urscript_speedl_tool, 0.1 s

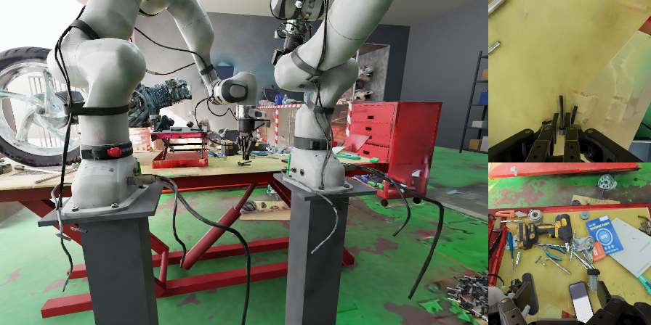R 190 -150 1108, -12 89 44, 98 2 22, 90. L 7 205 1019, -1 100 0, 50 1 -86, 12. Camera 233, 0 22 98, 100 0 0

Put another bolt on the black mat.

speedl(in_tool([0.000, 0.000, 0.000, 0.00, 0.00, 0.00]), a=5) # right
rq_move(0) # right
speedl(in_tool([0.000, -0.002, 0.011, 0.00, 0.00, 0.00]), a=5) # left
rq_move(219) # left
